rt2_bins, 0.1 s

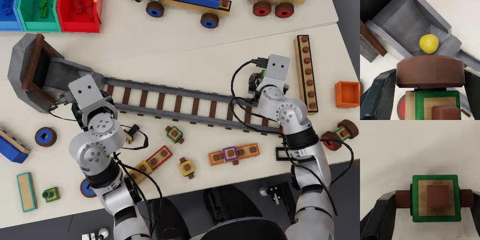R 395 -215 39, 62 -27 -73, -39 -92 1, 58. L 387 232 140, 71 35 -62, 35 -93 -13, 52. Camera 138 62 822, 23 -4 -97, -17 -98 0

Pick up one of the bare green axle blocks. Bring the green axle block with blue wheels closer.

0 128 128 128 128 128 128 203 131 121 125 122 130 116 223
